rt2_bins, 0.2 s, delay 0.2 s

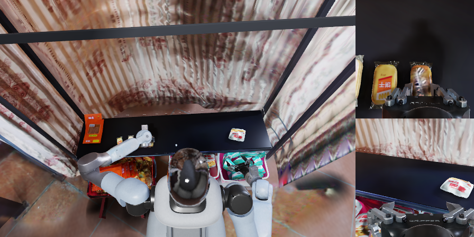R 298 -311 184, 77 26 -58, 31 -95 -2, 103. L 499 260 21, 34 2 -94, 7 -100 1, 36. Camera -150 21 1424, 52 2 -86, 0 -100 -2

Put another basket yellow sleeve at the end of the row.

0 128 128 128 128 128 128 0 128 128 129 128 128 128 183
